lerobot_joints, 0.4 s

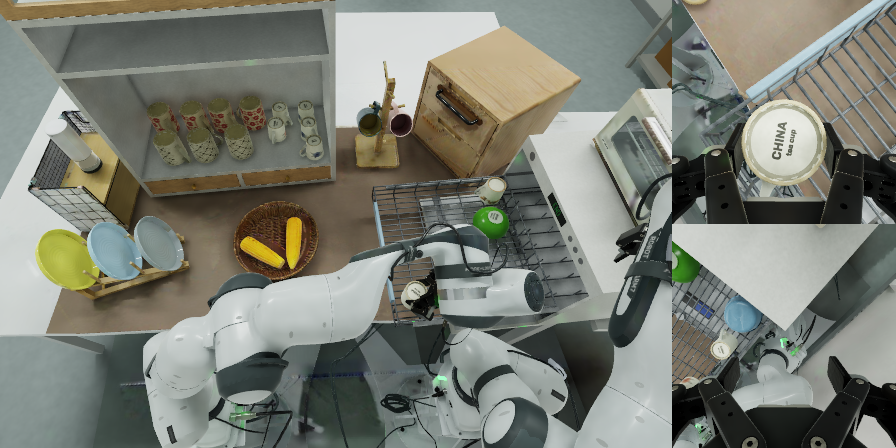R joints -34 -46 -10 -115 -9 69 4, 137 -585 431, -1 0 -100, -73 -68 1, 88. L joints -71 27 -17 -73 27 78 -142, 195 -201 195, 29 39 -87, 83 -55 3, 59. Camera -89 18 1090, 49 -2 -87, -5 -100 0
{"right_j1.pos": -33.8, "right_j2.pos": -46.4, "right_j3.pos": -10.5, "right_j4.pos": -115.3, "right_j5.pos": -8.8, "right_j6.pos": 68.7, "right_j7.pos": 3.8, "right_grip.pos": 100, "left_j1.pos": -70.9, "left_j2.pos": 27.0, "left_j3.pos": -16.9, "left_j4.pos": -73.1, "left_j5.pos": 27.4, "left_j6.pos": 78.2, "left_j7.pos": -141.6, "left_grip.pos": 67}

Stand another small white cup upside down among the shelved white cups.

{"right_j1.pos": -33.8, "right_j2.pos": -46.4, "right_j3.pos": -10.5, "right_j4.pos": -115.3, "right_j5.pos": -8.8, "right_j6.pos": 68.7, "right_j7.pos": 3.8, "right_grip.pos": 100, "left_j1.pos": -71.8, "left_j2.pos": 28.5, "left_j3.pos": -16.6, "left_j4.pos": -70.2, "left_j5.pos": 27.8, "left_j6.pos": 75.5, "left_j7.pos": -140.2, "left_grip.pos": 20}
